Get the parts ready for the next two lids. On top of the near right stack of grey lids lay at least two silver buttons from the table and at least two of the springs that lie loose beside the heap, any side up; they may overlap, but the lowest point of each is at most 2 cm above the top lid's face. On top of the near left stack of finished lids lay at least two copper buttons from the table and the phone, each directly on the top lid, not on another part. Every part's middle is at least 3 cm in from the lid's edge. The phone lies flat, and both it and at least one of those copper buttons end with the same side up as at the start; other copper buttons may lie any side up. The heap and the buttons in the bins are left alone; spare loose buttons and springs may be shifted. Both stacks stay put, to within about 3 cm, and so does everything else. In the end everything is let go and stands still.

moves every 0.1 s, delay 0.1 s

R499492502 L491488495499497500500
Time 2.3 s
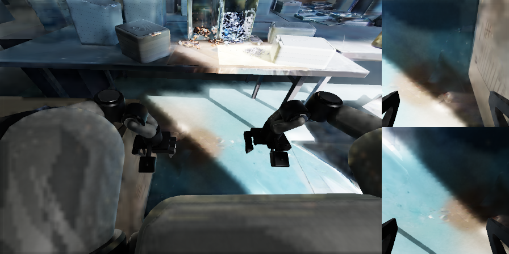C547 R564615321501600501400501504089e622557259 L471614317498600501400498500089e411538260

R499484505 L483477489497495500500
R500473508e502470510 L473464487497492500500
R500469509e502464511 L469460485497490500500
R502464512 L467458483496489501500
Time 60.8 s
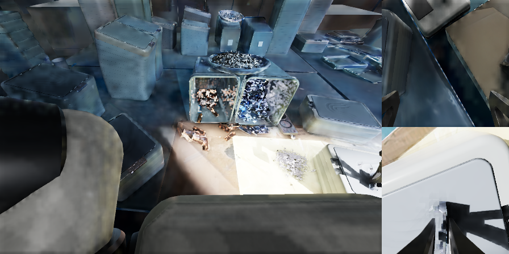C548 R635608292500600502422499563030e613504234 L396560278531593480444500417089e427490238

hold
hold
hold
hold
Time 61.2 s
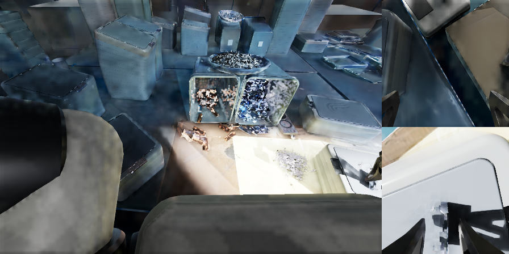C548 R635609292500600502422499563033e613503234 L396560278531593480444500417089e427490238

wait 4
R498485501
R497470503
R490472518503496499505
R483482528504493498505
R478493527502492498500
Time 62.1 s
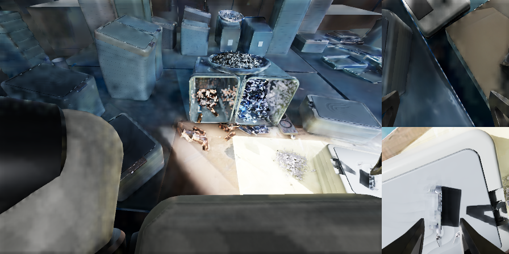C548 R633601296501600502420500560037e613503233 L396560278531593480444500417089e427490238

R476496531503490498506
R477497533505489498506
R477498534505490498500
R477498533505489498507
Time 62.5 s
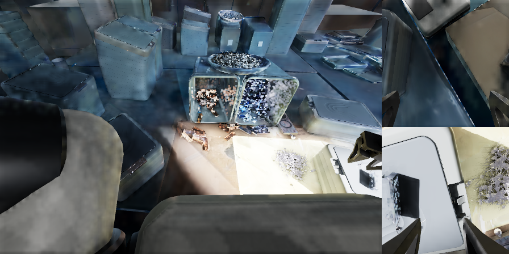C548 R623601306502600505413499550042e614504237 L396560278531593480444500417089e427490238

R477498534505488497507
R477498533506488498505
R476499534506488498508
R476500534506487498507
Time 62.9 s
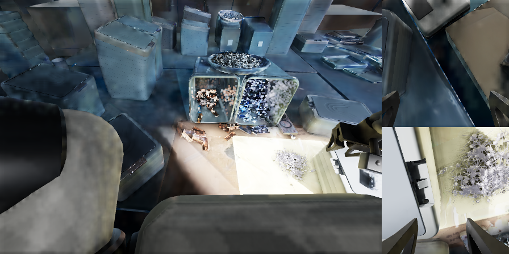C548 R617602316504599510407500537049e615507243 L396560278531593480444500417089e427490238

R475500533506487499500
R474502532506487500507
R474505532506488500507
R475506531505488500505
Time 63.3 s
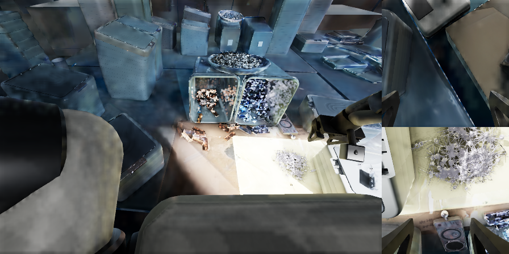C548 R607603329504598518402500519060e616511251 L396560278531593480444500417089e427490238

R476507530505488500507
R477507531505488500507
R478507529505489500505
R477507529505489500507
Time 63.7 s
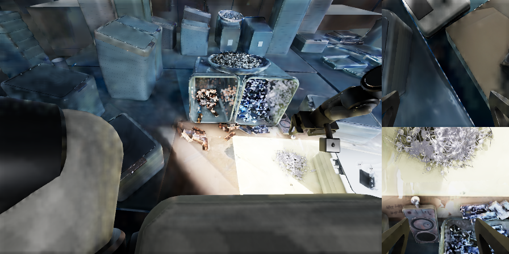C548 R598606340501597524400500502066e617516260 L396560278531593480444500417089e427490238

R477508530505489501506
R478508529505489501500e501523521
R477511528504490501506e500526521
R477516521502490501506
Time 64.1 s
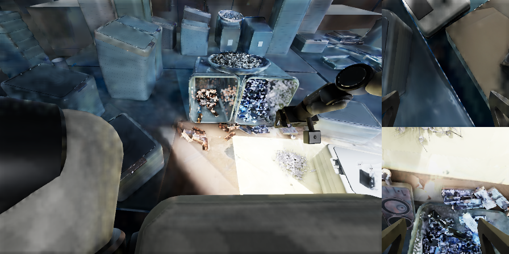C548 R591608353498595532401501488073e616524268 L396560278531593480444500417089e427490238

R477518517501491502500
R487509515502494501500
R490506513502497501500
R491507511501498500500
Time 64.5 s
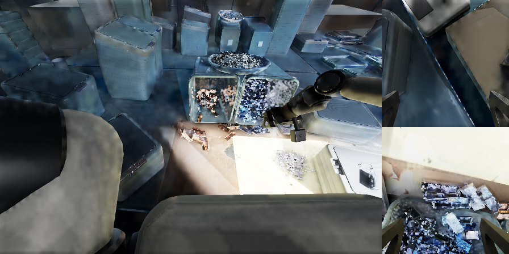C548 R585614358493594533402500479076e615531274 L396560278531593480444500417089e427490238

R492508509
R493505508501498500500
R495503508
R497502506
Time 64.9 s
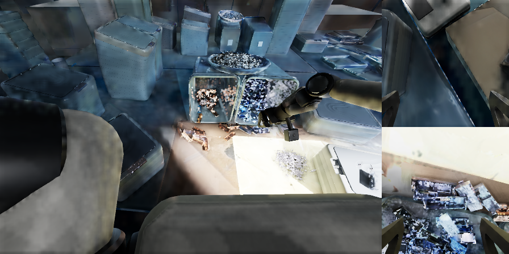C548 R582617361493594533403501478076e614534277 L396560278531593480444500417089e427490238

R496502505
R497501505500499501500
R498501504
R497501504
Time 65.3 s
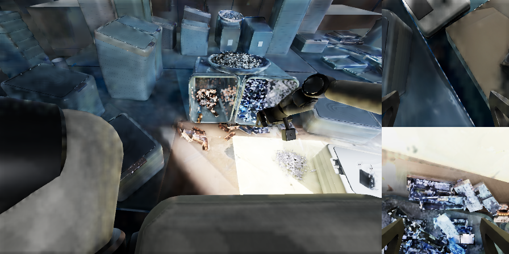C548 R581618363492594533403500477076e613535278 L396560278531593480444500417089e427490238

R497501504501499500500
R498500503
R499498502
R499498502
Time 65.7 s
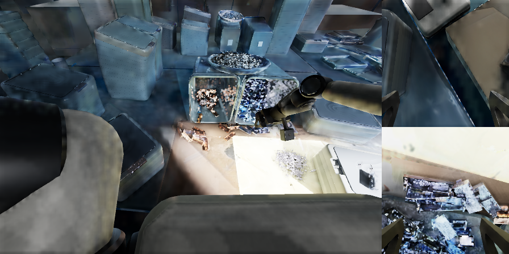C548 R581619363492594533403500476076e612536279 L396560278531593480444500417089e427490238

R499498502
R499497502
R500498501
hold
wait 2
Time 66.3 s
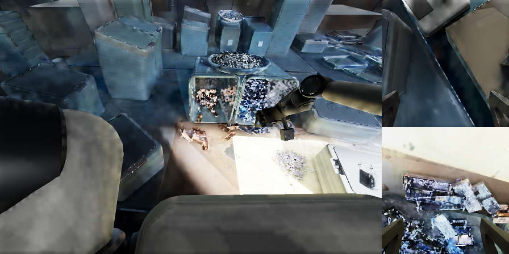C548 R581619364492594533403500476076e612536279 L396560278531593480444500417089e427490238

R500500502
R500501504
R499503505500499500500
R499503503
R499504502
R500504502500499500500
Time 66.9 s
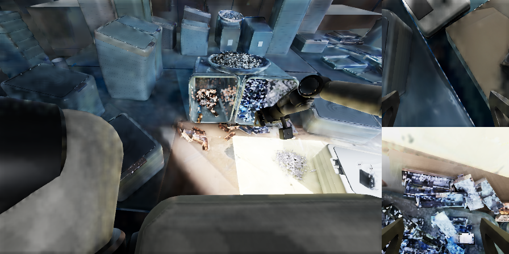C548 R580619366491594534403500475076e612538280 L396560278531593480444500417089e427490238

R500504502
R500504502
R499504503
R500505502
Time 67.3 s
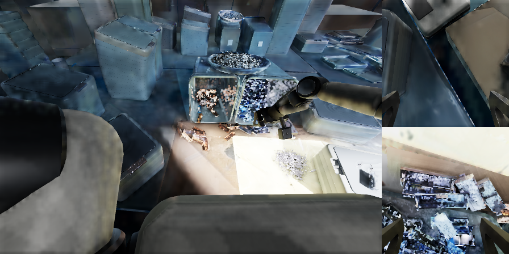C548 R580621367491593535403500475076e611539281 L396560278531593480444500417089e427490238

R500505501499499500500
R500504501
R500504500
R500506499
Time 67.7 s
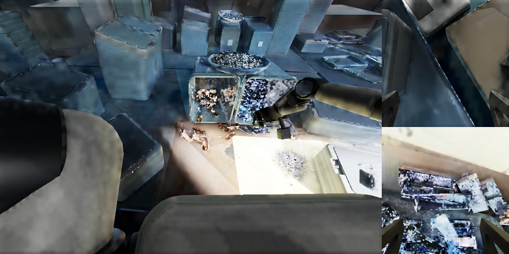C548 R580622368491593535404500474076e610540282 L396560278531593480444500417089e427490238

R500507498
R500505499
R500505499
R500505500
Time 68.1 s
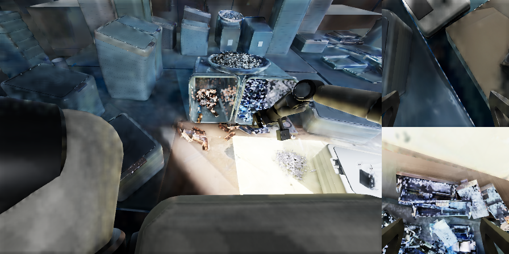C548 R580624367491594534404500473076e610541282 L396560278531593480444500417089e427490238

R500506500
R500505500
R500505500
R500505500
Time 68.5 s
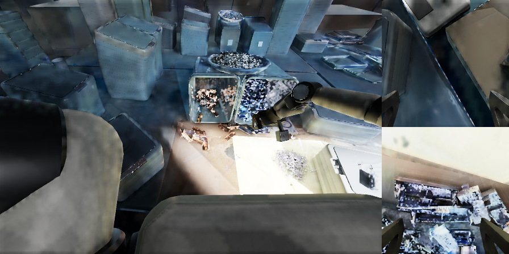C548 R580626367491594534404500473076e610542283 L396560278531593480444500417089e427490238

R500505500
R499505500
R500505500
R500506500
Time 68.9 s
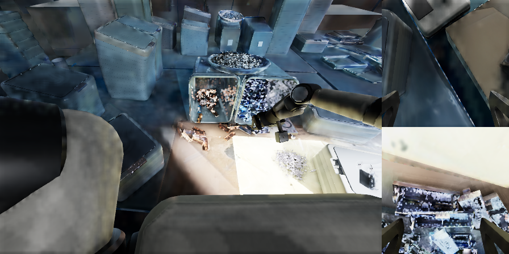C548 R580627367491594534404500473076e610543283 L396560278531593480444500417089e427490238

R500504500
R499502500
hold
hold
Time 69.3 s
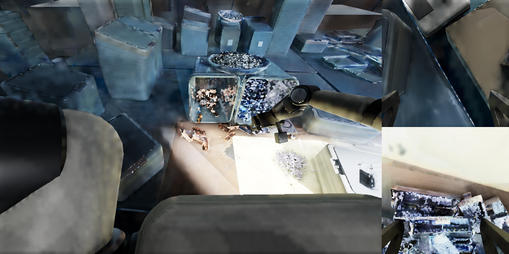C548 R580628367491594534404500473076e610543283 L396560278531593480444500417089e427490238

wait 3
R500500500500500500495
R500500500500500500495
R500499500500500500492
R500499500500500500492
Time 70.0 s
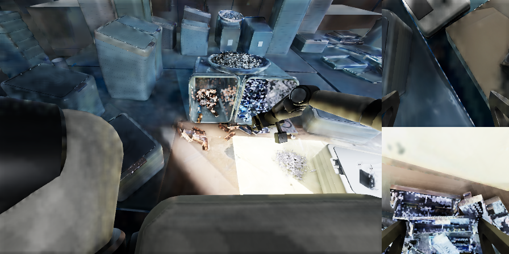C548 R580628368491594534404500474069e609544283 L396560278531593480444500417089e427490238

R500499500500500500492
R500499500500500500492
R500499500500500500492
R500499500500500500492
